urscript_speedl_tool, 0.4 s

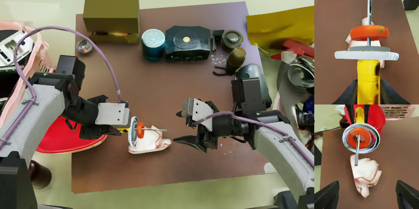R 61 713 252, -86 49 11, 13 1 99, 63. L -98 733 257, 59 80 -6, -8 -1 -100, 22. Camera 852, 0 92 40, 100 -1 0

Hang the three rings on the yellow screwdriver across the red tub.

speedl(in_tool([0.001, 0.104, -0.024, 0.06, -0.27, 0.03]), a=5) # right
rq_move(75) # right
speedl(in_tool([-0.011, 0.006, -0.112, 0.05, 0.00, -0.11]), a=5) # left
rq_move(255) # left
